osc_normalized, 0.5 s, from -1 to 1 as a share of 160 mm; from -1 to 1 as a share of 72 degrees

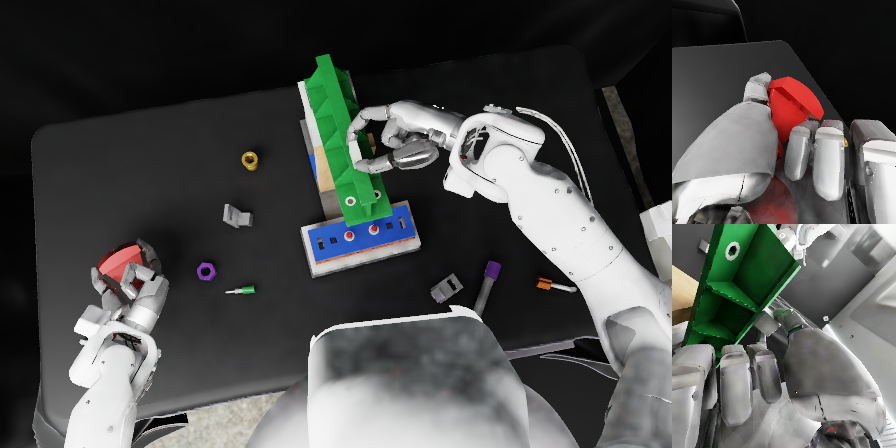R 479 -20 306, -21 85 -49, -97 -13 19, 28, tips -43 -78 196, -41 -116 196, -23 -78 94, -2 -80 88, 17 -86 79. L 413 421 116, 85 52 -7, 50 -85 -15, 72, tips -61 57 192, -63 146 193, -27 82 91, -7 83 86, 12 89 76. Camera 188 52 1101, 23 -3 -97, -13 -99 0

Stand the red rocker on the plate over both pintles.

[0.000, 0.000, 0.000, 0.000, 0.000, 0.000, 0.60, 0.000, 0.000, 0.000, 0.000, 0.000, 0.000, 0.000, 0.000, 0.000, 0.000, 0.000, 0.000, 0.000, 0.000, 0.000, 0.195, -0.306, 0.296, 0.263, -0.151, -0.172, -0.34, 0.000, 0.000, 0.000, 0.000, 0.000, 0.000, 0.000, 0.000, 0.000, 0.000, 0.000, 0.000, 0.000, 0.000, 0.000]
